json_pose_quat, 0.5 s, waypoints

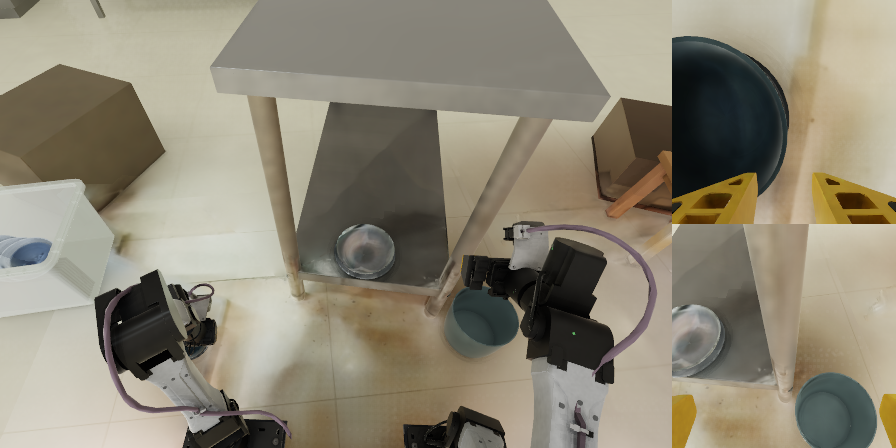R 272 -279 491, 82 -1 -57, -1 -100 0, 94. L 248 392 113, 23 11 -97, 14 -99 -8, 27. Camera -75 19 1036, 62 2 -79, 3 -100 0
{"right": {"position": [0.272, -0.279, 0.491], "rotation": [0.000, 0.886, -0.006, 0.465], "gripper": 0.094}, "left": {"position": [0.248, 0.392, 0.113], "rotation": [0.047, -0.990, -0.064, -0.120], "gripper": 0.027}}

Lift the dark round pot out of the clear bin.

{"left": {"position": [0.260, 0.397, 0.084], "rotation": [0.046, -0.990, -0.065, -0.119], "gripper": 0.026}}
